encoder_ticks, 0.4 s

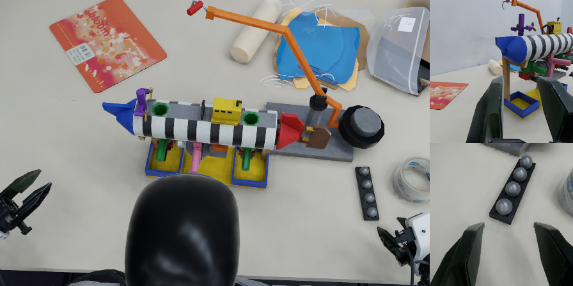R joints 16 -55 -20 24 44 -6 57, 212 -357 44, 79 36 -49, 41 -91 0, 42. L joints 8 47 40 7 -61 0 -78, 223 274 190, 69 -69 21, -71 -71 0, 28. Camera -101 -28 893, 50 1 -87, 3 -100 0
2235,1420,1821,2320,2552,1977,2694,42,2144,2582,2499,2124,1357,2049,1165,28

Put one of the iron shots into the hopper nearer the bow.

2173,1427,1863,2332,2528,1992,2667,42,2144,2583,2500,2124,1357,2049,1166,28
